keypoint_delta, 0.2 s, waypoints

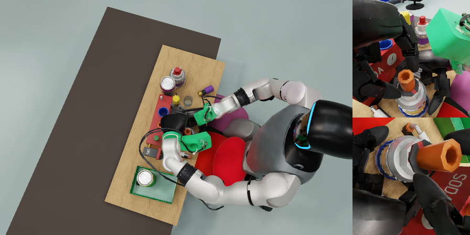R 36 1039 197, -21 50 -84, -97 0 25, 77, tips -4 39 135, -6 128 128, -42 41 60. L 33 970 204, 25 97 -6, -24 1 -97, 36, tips 3 -62 131, -1 -107 126, -42 -41 59. Camera 1110, 0 97 26, 100 0 0

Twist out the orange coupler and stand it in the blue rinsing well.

R499501501506500498495500501t500500500i500499500m500500500 L499501501501499491503500505t500499500i500501500
